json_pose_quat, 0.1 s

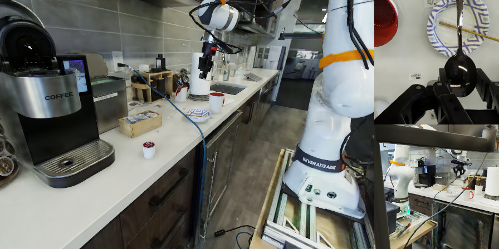R 548 -227 221, 7 18 -98, -8 98 18, 39. Camera 88 642 376, 48 -78 -41, -83 -55 6
{"arm": {"position": [0.548, -0.227, 0.221], "rotation": [0.039, -0.035, 0.995, 0.090], "gripper": 0.039}}

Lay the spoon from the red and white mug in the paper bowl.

{"arm": {"position": [0.556, -0.209, 0.155], "rotation": [-0.136, 0.077, 0.986, 0.060], "gripper": 0.000}}
